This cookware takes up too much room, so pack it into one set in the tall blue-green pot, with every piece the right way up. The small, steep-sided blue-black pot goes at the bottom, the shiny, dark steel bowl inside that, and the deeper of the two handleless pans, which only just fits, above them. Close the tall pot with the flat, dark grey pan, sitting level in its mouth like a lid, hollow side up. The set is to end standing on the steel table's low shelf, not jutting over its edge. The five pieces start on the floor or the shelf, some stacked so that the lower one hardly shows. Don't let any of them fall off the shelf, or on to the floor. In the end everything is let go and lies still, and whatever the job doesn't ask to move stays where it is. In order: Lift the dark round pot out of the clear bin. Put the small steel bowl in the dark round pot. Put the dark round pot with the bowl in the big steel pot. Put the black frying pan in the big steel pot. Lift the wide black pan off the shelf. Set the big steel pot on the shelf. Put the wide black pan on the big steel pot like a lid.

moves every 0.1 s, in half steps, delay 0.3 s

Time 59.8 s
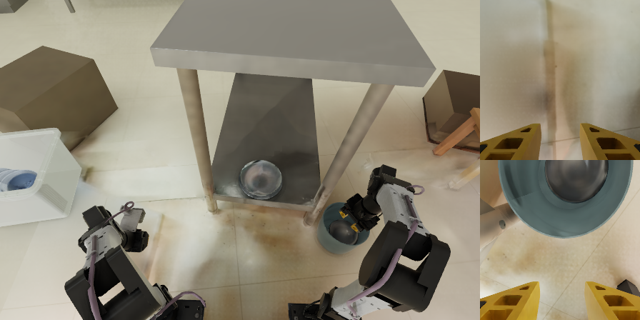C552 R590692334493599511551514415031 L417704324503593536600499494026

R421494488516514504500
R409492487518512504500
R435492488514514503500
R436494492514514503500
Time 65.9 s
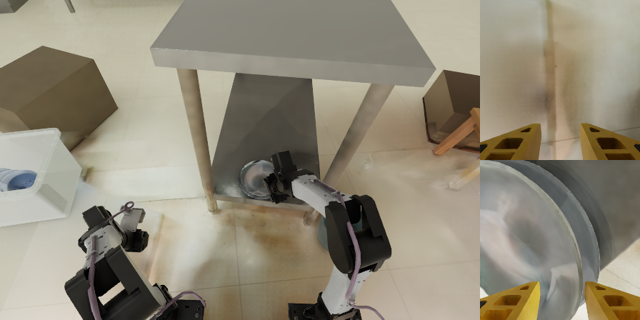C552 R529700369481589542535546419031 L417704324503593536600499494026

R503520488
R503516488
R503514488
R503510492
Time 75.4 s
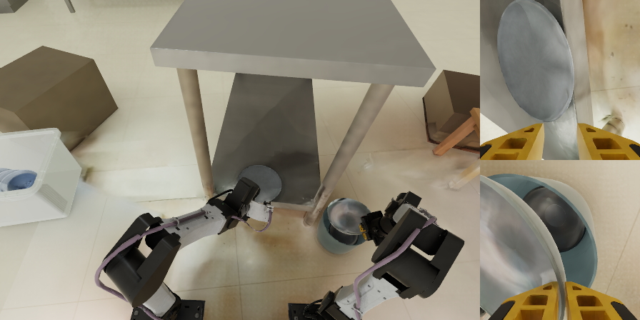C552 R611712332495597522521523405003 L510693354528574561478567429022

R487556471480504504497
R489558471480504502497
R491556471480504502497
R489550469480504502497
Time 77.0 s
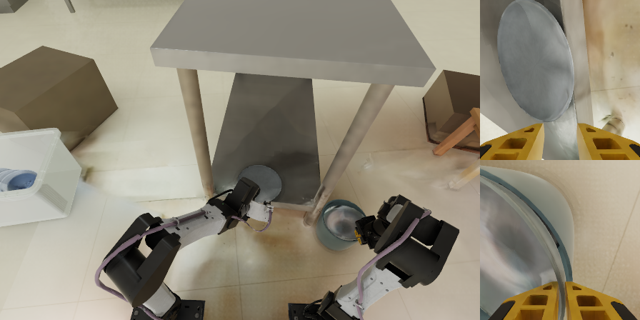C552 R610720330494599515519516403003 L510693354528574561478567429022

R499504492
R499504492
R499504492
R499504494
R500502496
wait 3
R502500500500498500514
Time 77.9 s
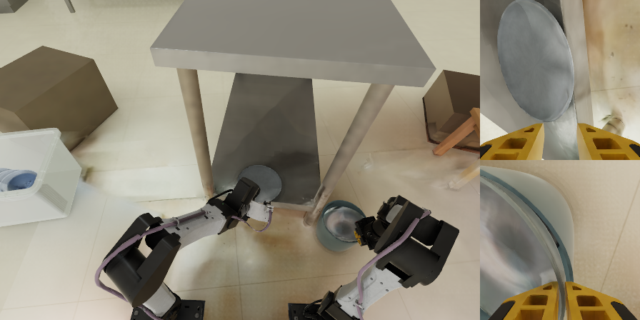C552 R610721330495599514519515403003 L510693354528574561478567429022

R502500500500500500513
R502500500502500500510
R502498504
R497498506
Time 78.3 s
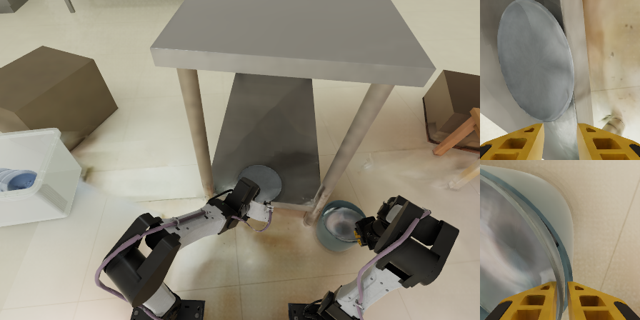C552 R610721329495599513520514403010 L510693354528574561478567429022

R497496506
R499496506
R499496506
R499498506
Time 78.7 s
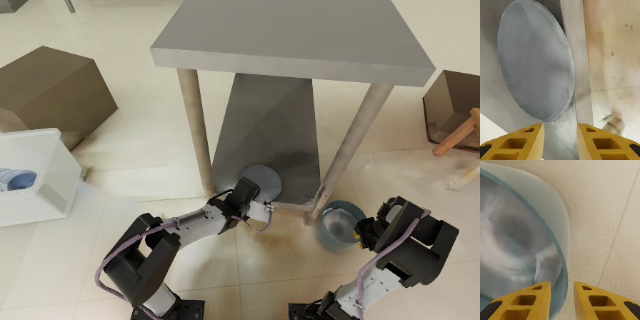C552 R609721328495599512520513403015 L510693354528574561478567429022

R499498506
R500498504
R500498504
R500498504
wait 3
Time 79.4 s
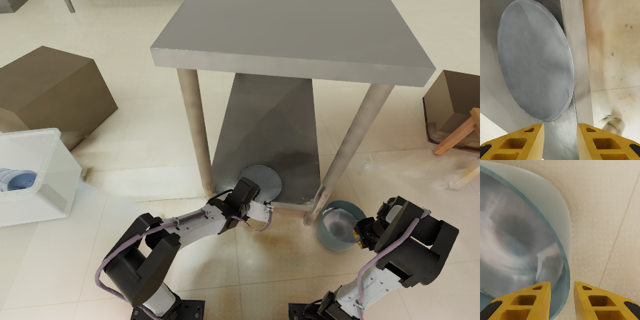C552 R609721329494599513520514403015 L510693354528574561478567429022

R502498498499494486506 L510520505
R502500496498490474506 L519542512
R503496492495484463509 L521556516
R507492495494482457507 L516554518
R511492493492480455509 L516540522
R513494489490480453506 L516528526
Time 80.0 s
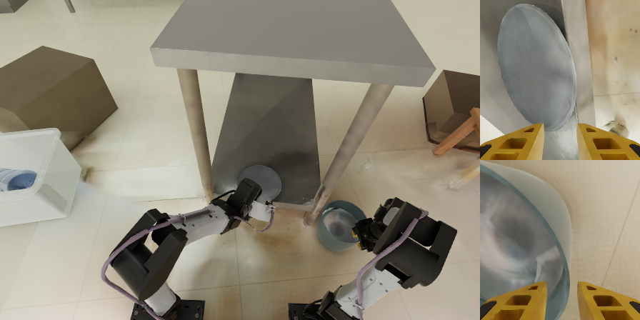C552 R609723329499599514523514404022 L512697356529573561478567430022

R515500489490484459506 L513526527
R517506490489488465500 L511528529
R517502492490492475500 L504520520
R515508493491494485500 L499510510
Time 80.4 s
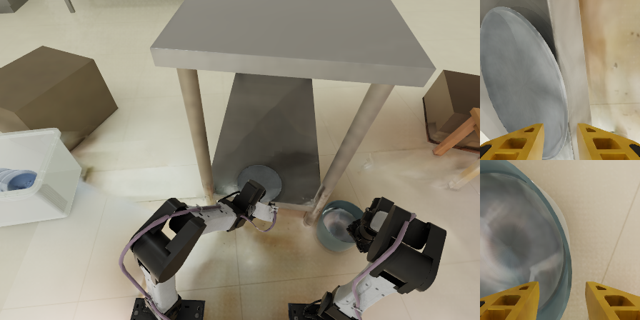C552 R609724329520597515535507407034 L516705360529574561477567429022

R514516499493496489500 L495502506
R512522499493496493500 L495500506
R507522493490496495500 L496502504
R509518495492498495500 L496502504
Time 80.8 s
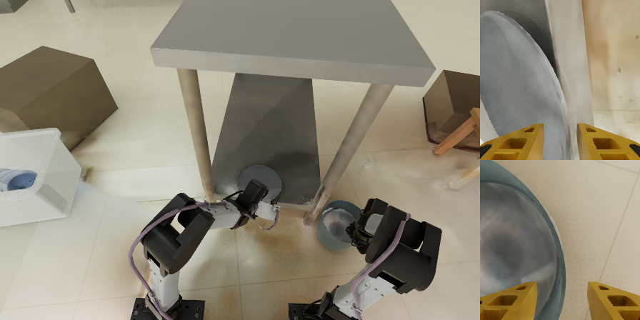C552 R611724329528595515538504407035 L518707362529574560477567429022

R510516497494498495500 L496502504
R511520495492498497500 L496502504
R511522495492498497500 L496500504
R512518499494498495500 L496500504
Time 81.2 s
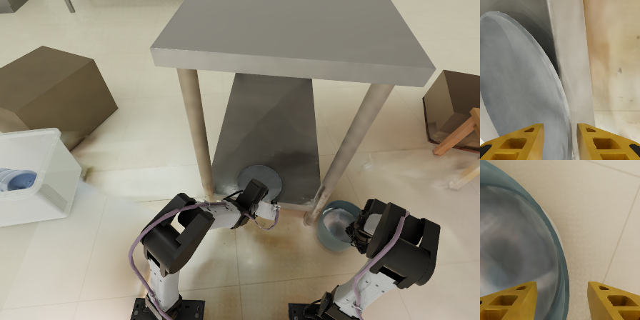C552 R612727330528595515539503408035 L518707362529574561477567429022

R512510501494498495500 L496500502
R510506499494498495500
R510504499496500496500
R510502499496500496500
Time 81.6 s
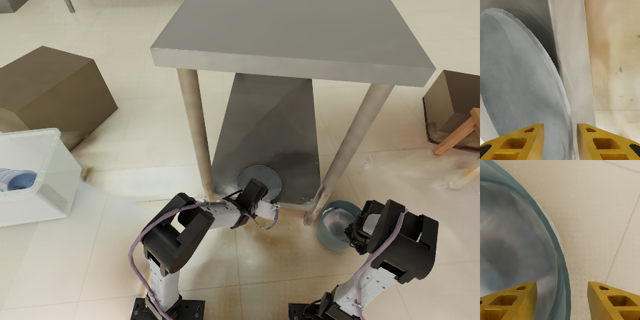C552 R612730330528595514540502408035 L517707362528574561477567429022

R510502499496500496500
R508502499494500495500
R510502499
R510500501
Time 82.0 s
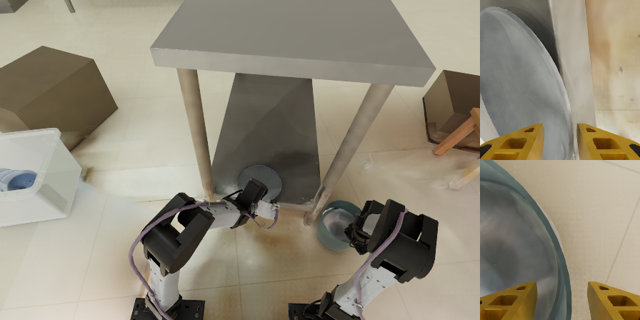C552 R612730330528595514540502408035 L517707362528574561477567429022

R508496505
R505496507
R502498504
hold
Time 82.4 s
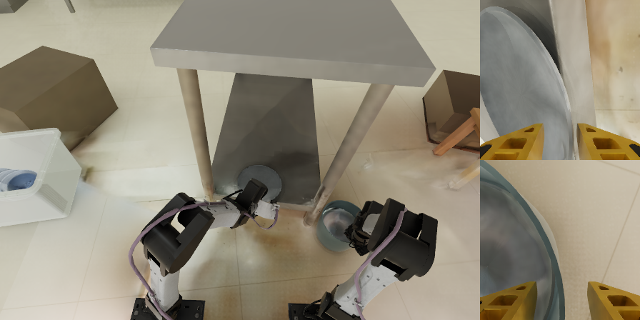C552 R612731329529595512540500408035 L517707362528574561477567429022

hold
hold
R498500500500500502465 L500500498500500500478
R500500500500500502465 L500500498500500500478
R500500500502500500488 L500500500500500500495
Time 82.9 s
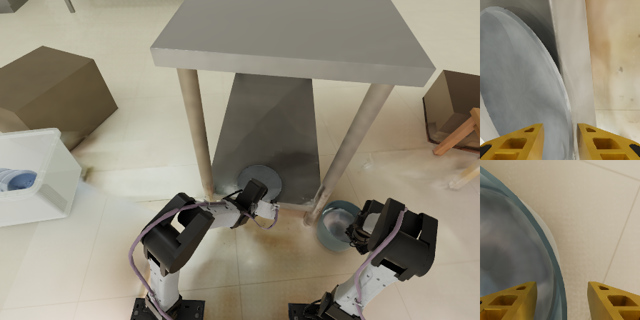C552 R613730329530595512539499408035 L517707362528574561477567429022

R498500500502500500494
R496500500502500500494
R498500500502500500494
hold
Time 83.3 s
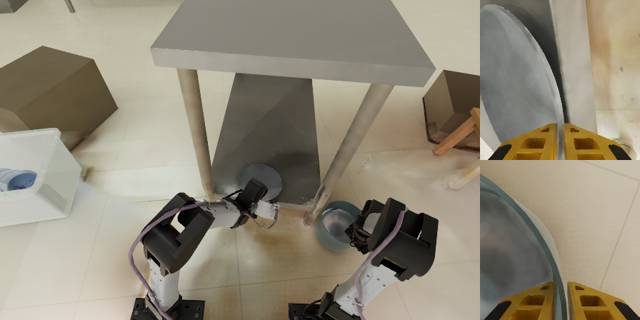C552 R614730329530595512539499408006 L517707362528574561477567429003

hold
R499468486 L499466494
R503436472 L495430489
R498410454504494500494 L482402460498500500498
R499392450510490499494 L475384441500500496498
R502390474521488494494 L476386439507500493498
R504394498527488493494 L479396442511498487498
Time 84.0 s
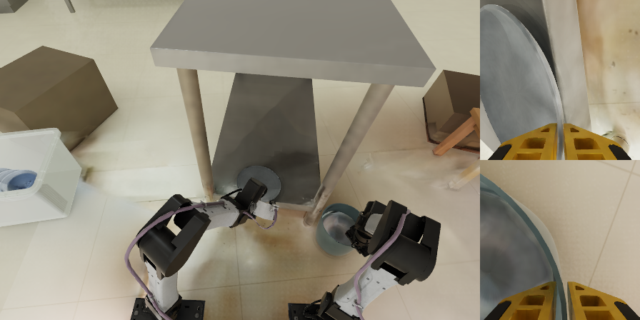C552 R612728323527596506539495408006 L515705359525578557475562426003

R501400510531488493494 L481414442511498489498
R498424520528490497494 L488438459507496491498
R485432513526488498494 L482446460507496493498
R475432506524486500494 L476444454509494493498
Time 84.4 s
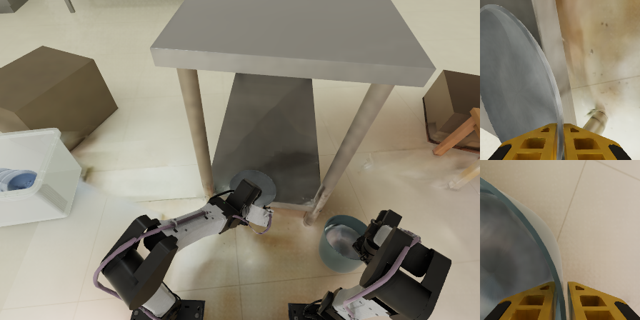C552 R610716310526596503542491410006 L508694347525581553473559424003

R470420499526486500494 L468440439509494493498
R483432514528488499494 L482442462511494491498
R482430524530488497494 L477444468513492491498
R472428523528488499494 L466450461511490493498
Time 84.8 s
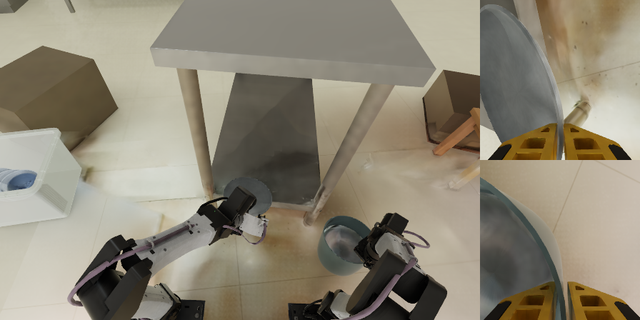C552 R606709305525597505547493412006 L503690337524583550472556422003

R456420516528486501494 L453452445511490495498
R469434525528488501494 L471454467513490493498
R468430539532486499494 L468452473513488491498
R460426542532484501494 L455456468513486493498
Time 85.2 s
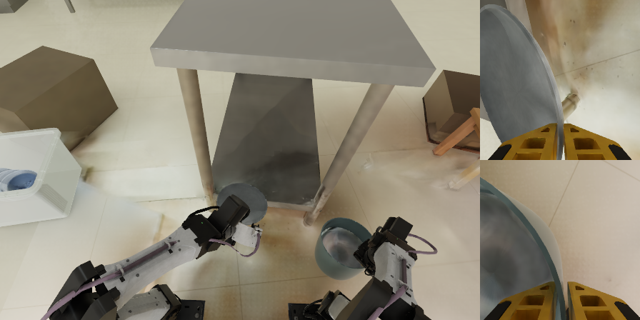C552 R602703300524597508551494414006 L497686328524583550472555421003

R446416539532482501494 L440456456513486495498
R463424547534488501494 L460460476515488493498
R466416559538492500494 L457458488517482492498
R462408565540494500494 L441460488517478494498
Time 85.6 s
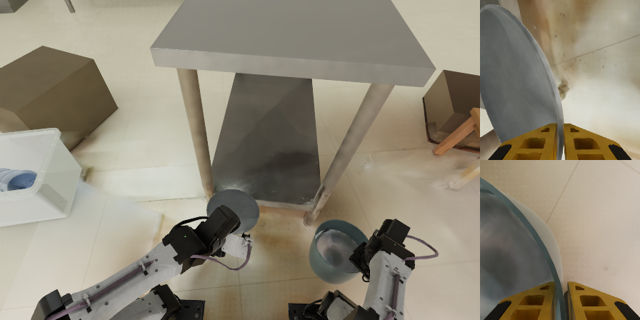C552 R595698297522597510557495418006 L490682319523583550474555420003

R448400561540492502494 L421460482516474496498
R462414557538496502494 L446462497516478496498
R456414560538498504494 L442464515521472494498
R446408565538498504494 L432464522520466496498
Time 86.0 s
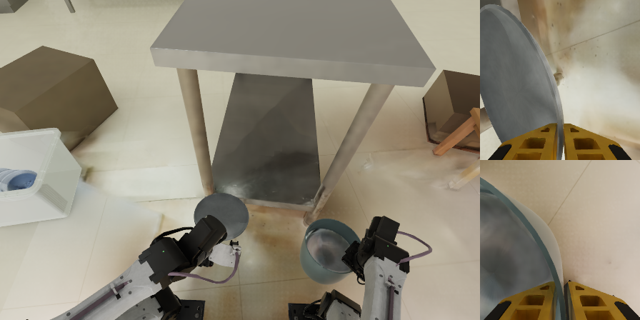C552 R588694298520597514565498424006 L482679313521582553479557421003

R440406565538498506494 L428466521520466498498
R437406570539502508494 L452470518518476500498
R437404574539508508494 L475478514514488501498
R441408571537510510494 L485484509510494501498
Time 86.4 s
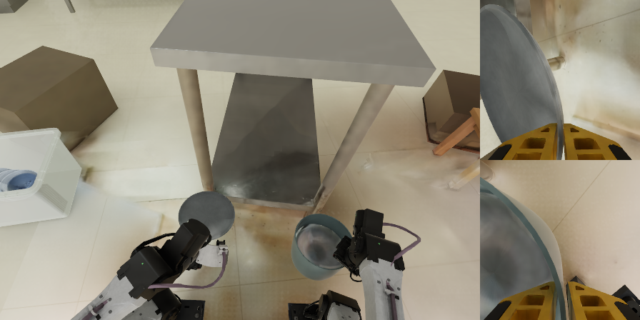C552 R580689301519597518571499430006 L473676313517579560490561422003

R439412574535514511494 L487484509510494501498
R436414578533516509494 L491486507510496501498
R442416577533516509494 L491484507510496501498
R442418583533518509494 L491486507508496503498
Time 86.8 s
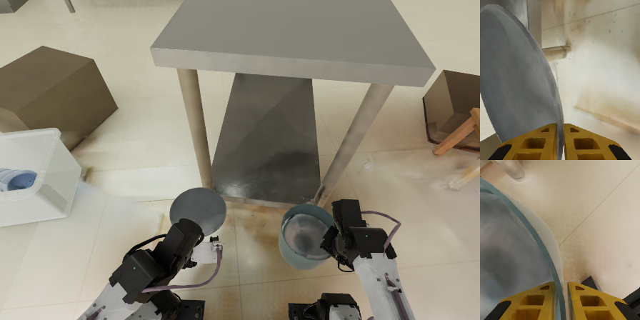C552 R571683308518595524576503434006 L469674314513577563496564423003

R441416589533520509494 L493488507506496503498
R446418585533520507494 L497490506
R445420591533520509494 L500490504
R444420597533520507494 L502492502
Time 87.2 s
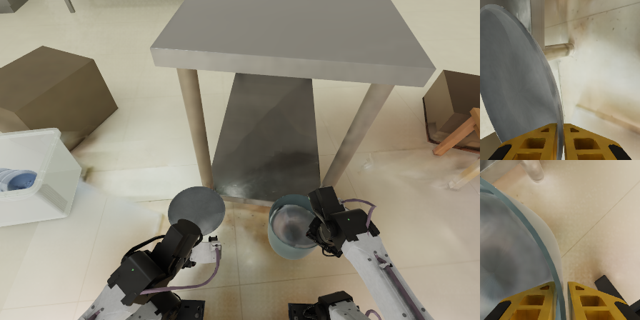C552 R562679315518595525576502435006 L468674314512575565496565424003

R449422594533520507494 L502492502
R450424598533520507494 L502494502
R452426602531520507494 L504494502
R456426598532520505494 L504494500
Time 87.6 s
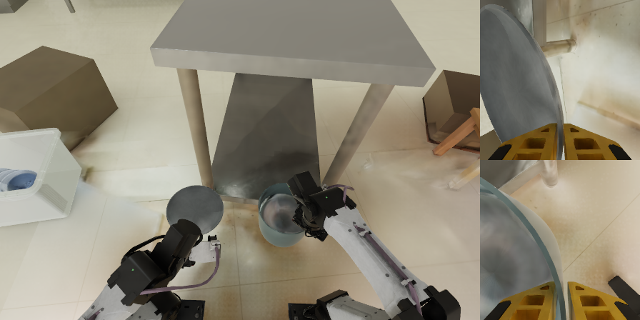C552 R553677326521595524574500433006 L467673315510575566496566425003

R460428601530520505494 L504494500
R464428605527518507494 L502494502
R468430601529518507494 L502494502
R472432606529518507494 L502494500
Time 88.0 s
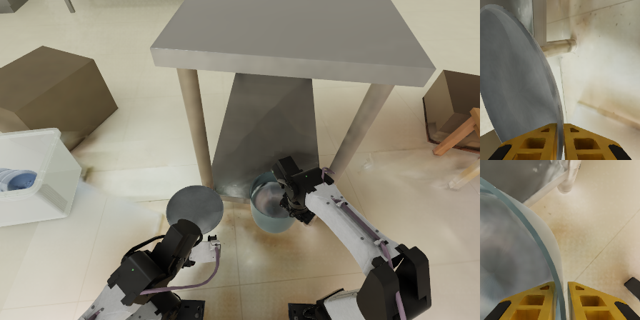C552 R547677336523595522571499430006 L467673315510575566496566425003

R478432608527520507494 L502494500
R482432603527518507494 L502494500
R490436608527518509494
R496434602527518509494
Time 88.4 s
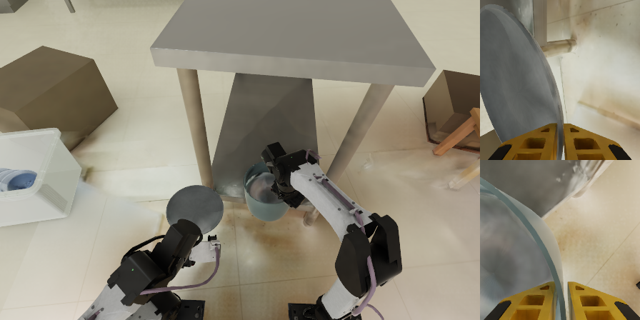C552 R542677348525595519569497427006 L468673315510575566496566425003

R497434598527518509494
R495432576529514509494
R494430564527512509494
R496430560525512508494
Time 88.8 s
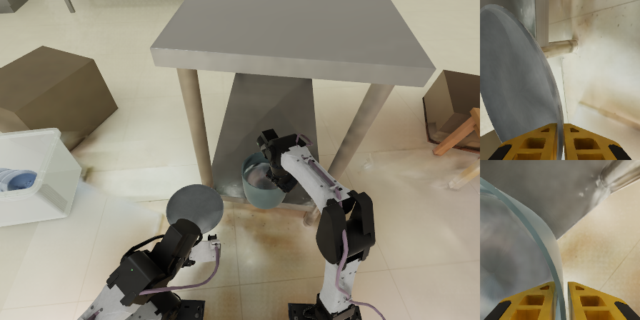C552 R540679361526595516565495424006 L468673315511574566497567426003

R494434562527512509494
R496436560527512509494
R499434550526512506494
R500434546526510506494
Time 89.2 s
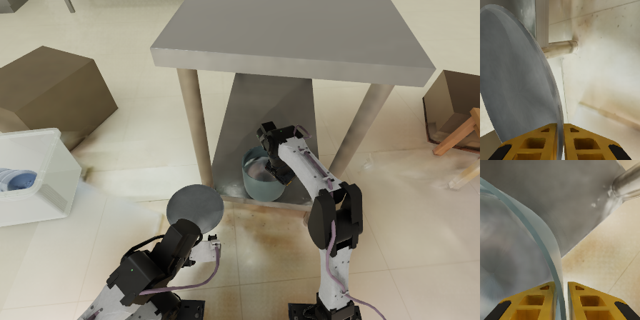C552 R540679367526596515563495423006 L468672315511574566497567426003

R498436544526510506494
R498436544526510506494
R500438544526510506494
R500438538524510506494
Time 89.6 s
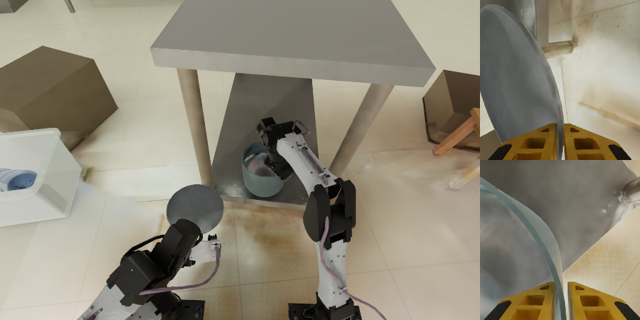C552 R539680372525596515562496422006 L468672315511574566497567426003

R501436530524510506494
R500436524524508506494
R500436524524508506494
R500436524524508506494
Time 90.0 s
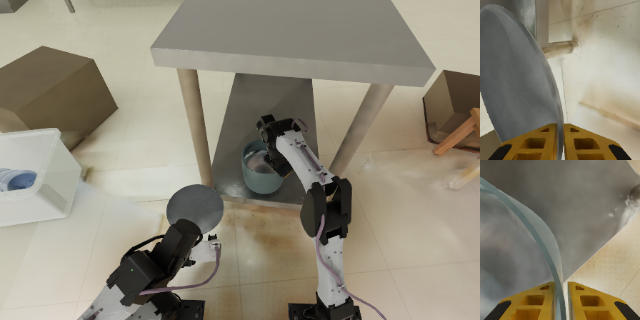C552 R539680375525596515561496421006 L468672315511574566497567426003

R500436524524508506494
R500440522524508504494
R500446518522508504494
R501458510516504502494
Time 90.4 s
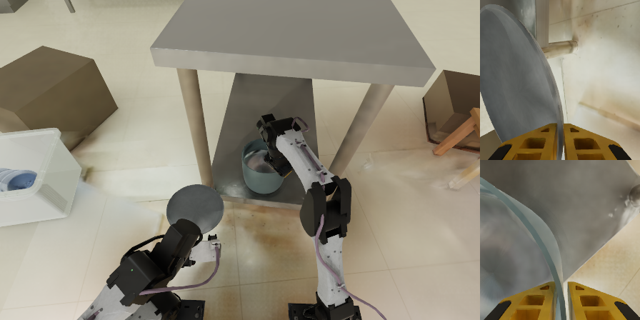C552 R539679375525596515561497421006 L468672315511574566497567426003

R501466506512502501494
R504468504512500501494
R502470504510500501494
R502472500508500501494
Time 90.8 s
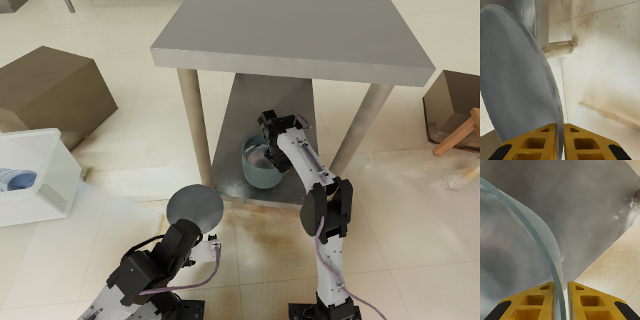C552 R539677377524595519559501419006 L468672315511574566497567426003

R502478496
R502488498
hold
hold
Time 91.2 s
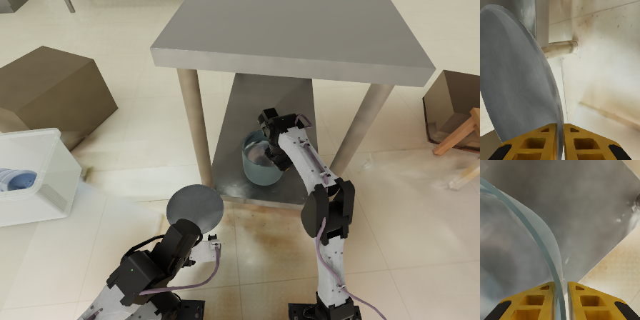C552 R539674378523595522558505419006 L468672315511574566497567426003

R500504498
hold
hold
hold
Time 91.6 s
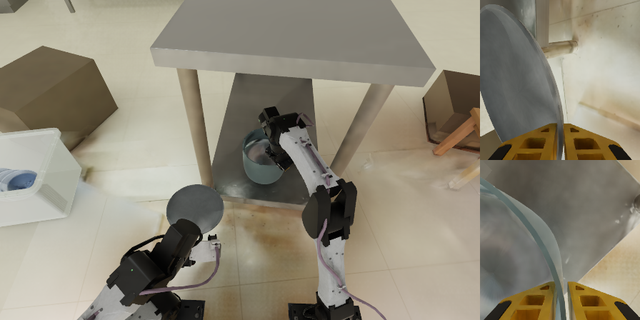C552 R539672378523594523558505419006 L468672315511574566497567426003

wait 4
R500516498
R501530494
R501542492
R504546484494500497494
R506538482492500497494
R505532488
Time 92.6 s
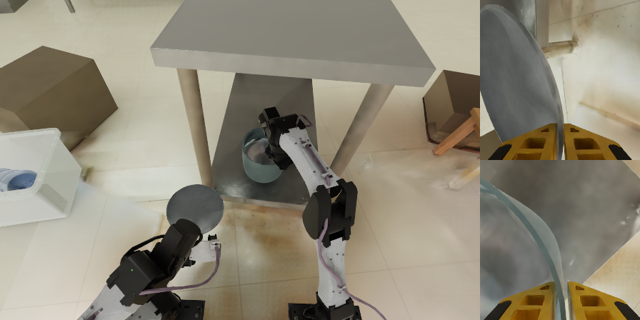C552 R539674379523594526558508419006 L468672315511574566497567426003

R503526492
R503526494
R503528490
R505528488
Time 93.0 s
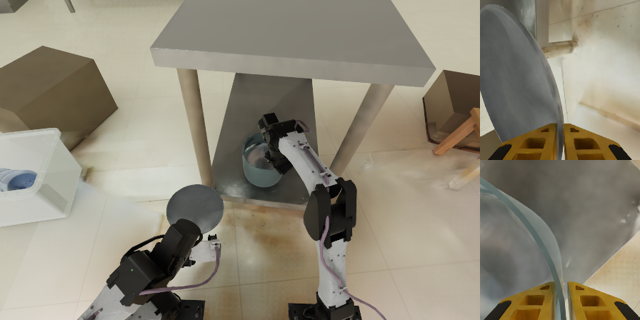C552 R539679378523594524558506419006 L468672315511574566497567426003

R505528490
R503524490
R503518490
R503514488
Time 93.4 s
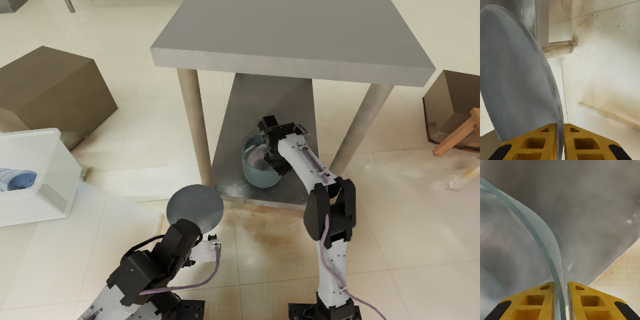C552 R539682379523594524558507419006 L468672315511574566497567426003

R505512488
R505512488
R503512488496500498534
R503510490496500500534
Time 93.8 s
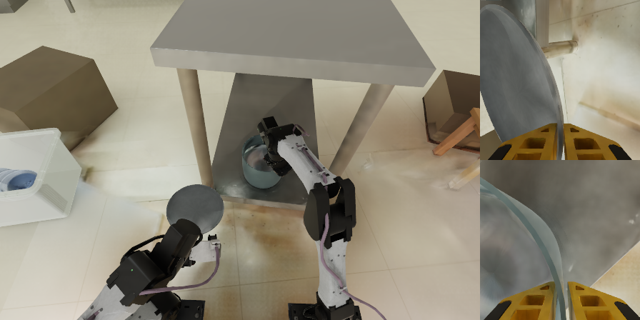C552 R539683379523594525558507419006 L468672315511574566497567426003

R506524484488498497521
R504574484476496494500
R499594486471496493500
R499592486471496493500
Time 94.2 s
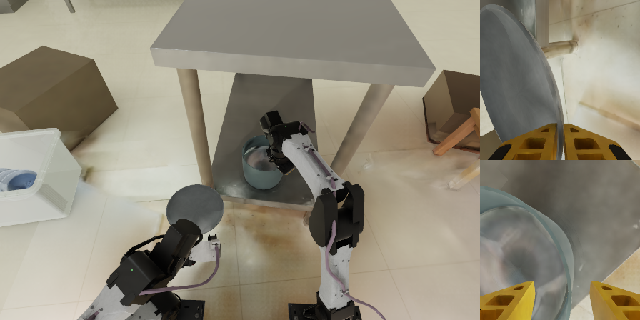C552 R539673380521591535557518420039 L468672315511574566497567426003

R499580488474496494500
R497556492484496496500
R496528496492498499500
R496508500
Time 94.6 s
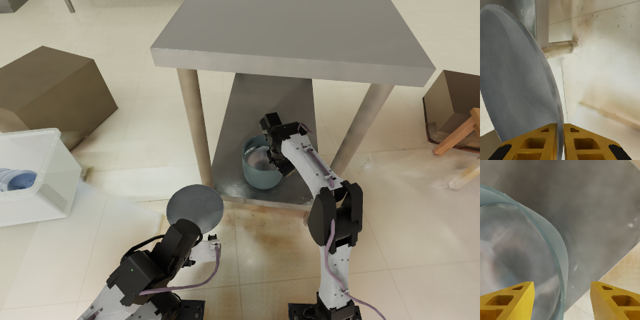C552 R539678379523593529557512419039 L468672315511574566497567426003

R498502502
R498502502
hold
hold
